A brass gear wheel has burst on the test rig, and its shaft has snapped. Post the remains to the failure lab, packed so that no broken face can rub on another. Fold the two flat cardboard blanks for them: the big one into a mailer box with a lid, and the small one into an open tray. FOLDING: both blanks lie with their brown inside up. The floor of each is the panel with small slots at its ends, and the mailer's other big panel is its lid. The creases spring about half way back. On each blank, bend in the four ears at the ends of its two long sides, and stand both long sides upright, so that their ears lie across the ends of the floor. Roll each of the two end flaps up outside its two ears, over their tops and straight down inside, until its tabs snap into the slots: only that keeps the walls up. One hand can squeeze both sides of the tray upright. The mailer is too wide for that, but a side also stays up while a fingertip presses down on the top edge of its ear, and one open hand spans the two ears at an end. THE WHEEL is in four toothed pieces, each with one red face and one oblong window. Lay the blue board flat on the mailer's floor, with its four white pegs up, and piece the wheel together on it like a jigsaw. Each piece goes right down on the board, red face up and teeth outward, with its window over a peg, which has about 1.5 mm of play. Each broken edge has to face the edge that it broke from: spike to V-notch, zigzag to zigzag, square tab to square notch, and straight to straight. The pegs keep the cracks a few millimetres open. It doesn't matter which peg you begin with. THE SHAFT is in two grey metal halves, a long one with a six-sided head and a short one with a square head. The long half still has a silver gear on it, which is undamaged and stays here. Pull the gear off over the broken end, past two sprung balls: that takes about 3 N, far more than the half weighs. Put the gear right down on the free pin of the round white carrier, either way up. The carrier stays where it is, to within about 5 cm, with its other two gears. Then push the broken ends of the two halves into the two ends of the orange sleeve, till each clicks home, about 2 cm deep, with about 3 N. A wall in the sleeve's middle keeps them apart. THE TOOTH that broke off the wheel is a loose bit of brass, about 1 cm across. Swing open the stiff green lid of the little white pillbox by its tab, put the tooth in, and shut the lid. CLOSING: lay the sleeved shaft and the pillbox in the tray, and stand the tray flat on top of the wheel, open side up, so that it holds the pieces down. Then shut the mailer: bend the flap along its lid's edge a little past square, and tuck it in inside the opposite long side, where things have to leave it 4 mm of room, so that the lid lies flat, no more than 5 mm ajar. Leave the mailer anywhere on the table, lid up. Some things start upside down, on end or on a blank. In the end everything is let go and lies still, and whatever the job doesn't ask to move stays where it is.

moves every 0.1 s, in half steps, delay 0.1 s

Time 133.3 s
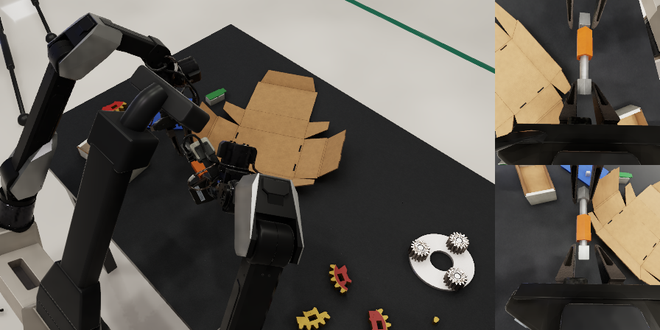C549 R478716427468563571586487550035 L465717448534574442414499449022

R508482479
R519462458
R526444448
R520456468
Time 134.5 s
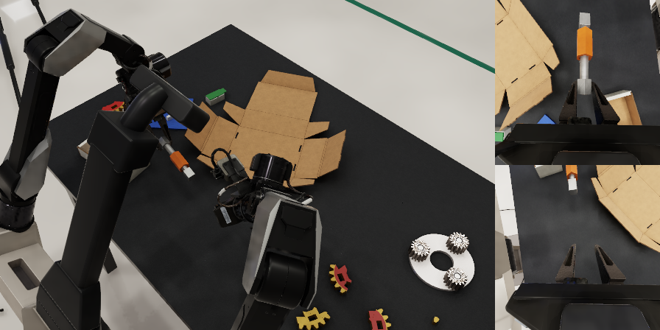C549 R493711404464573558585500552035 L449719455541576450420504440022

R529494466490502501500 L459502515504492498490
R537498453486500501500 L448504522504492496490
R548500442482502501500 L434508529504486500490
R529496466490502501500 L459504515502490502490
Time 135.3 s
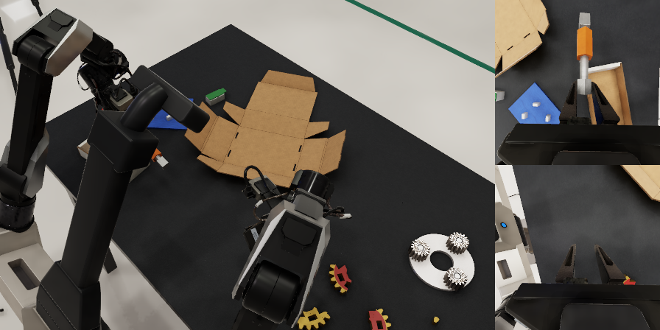C549 R507713385463583542585513551035 L429721464549578461427512433022

R511496491 L457510517500488500490
L445510520502488498490
L438510525500486500490
L459508515496490500490
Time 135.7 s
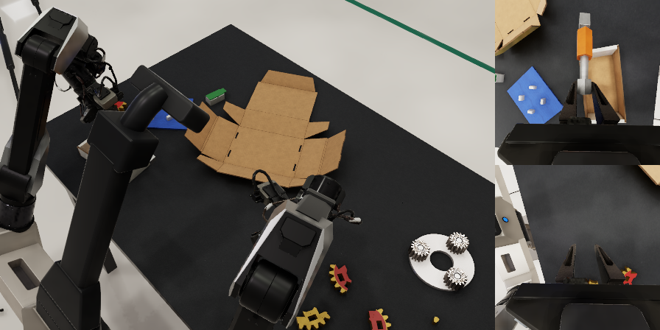C549 R509712383463584539585515550035 L419722469553578466431516429022

L469508514496490500490
L471506514500492498490
L469506514500492498490
L475506512498492498490
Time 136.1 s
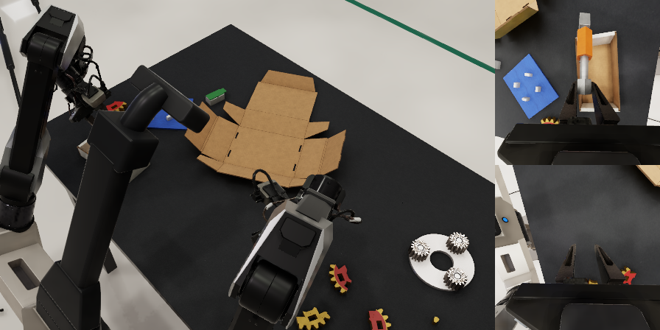C549 R509712383463584539586514550035 L413723471554578469435516426022

L481504509498492500490
L484504507
L486502507500496498490
L486502507
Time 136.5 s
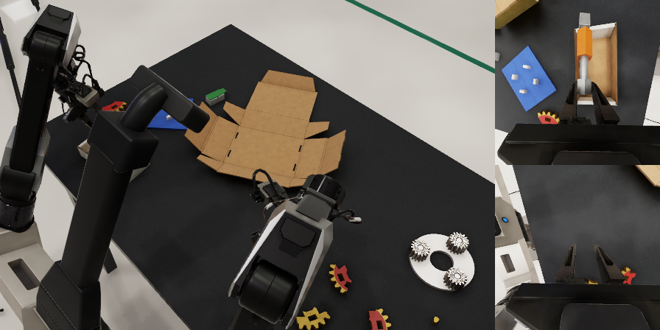C549 R509712383463584540586514550035 L409723473556578471437517424022

L486504507500496500490
L486504507
L492502505
hold
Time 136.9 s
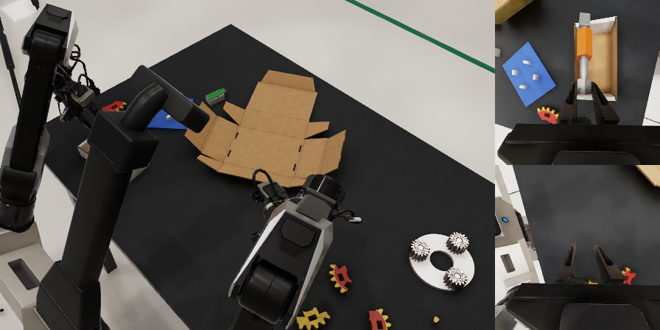C549 R509712383463584540586514550035 L406724474557578473438518423022

hold
hold
R500502500500500500465 L502510498498498498490
R500500500500500500465 L504520498498498496490
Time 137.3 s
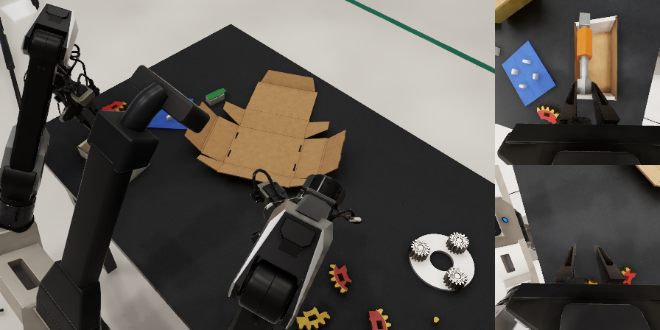C549 R509712383463584540586514550028 L406724474557578473439518423022

R500500500500500500480 L504526498
L504528496
L502530496
L502528496
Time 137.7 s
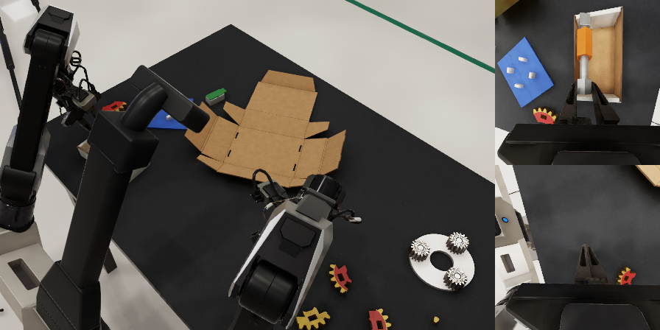C549 R509712383463584540586514550000 L406728475558577474439519423022

L502524496
L504518496
L504514496
L502514496
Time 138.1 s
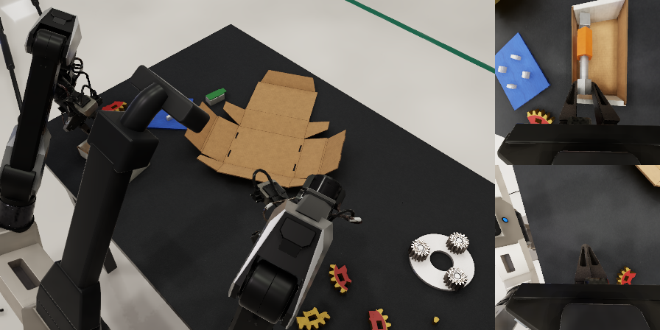C549 R509712383463584540586514550000 L406732475558577474439519423022

L502516496
L502518496
L504510496
L504504494
